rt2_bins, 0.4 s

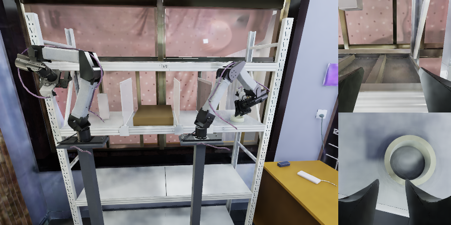R 277 -652 64, 80 18 -57, 24 -97 4, 41. L 188 474 324, 83 2 -55, -1 100 1, 87. Camera -778 -92 405, 96 -5 -29, -6 -100 0

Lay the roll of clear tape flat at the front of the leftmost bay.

0 144 133 118 132 130 138 137 128 128 128 128 128 128 0
